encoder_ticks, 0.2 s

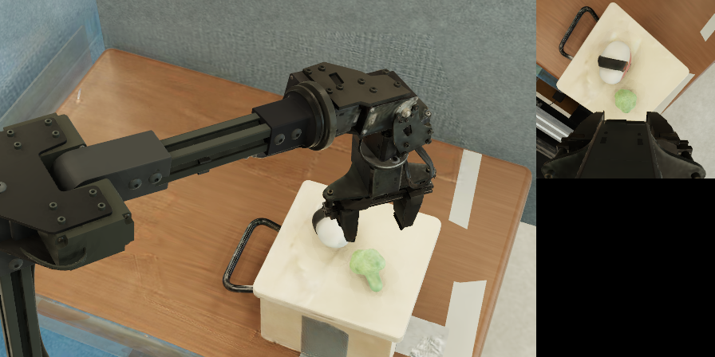R joints -32 8 4 2 77 -76, 283 -171 183, -1 1 -100, 69 -72 -1, 43. Camera -190 -299 800, 58 29 -76, 44 -90 0
1683,2136,2096,2070,2927,1186,43

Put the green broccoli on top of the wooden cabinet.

1685,2122,2106,2065,2917,1195,44
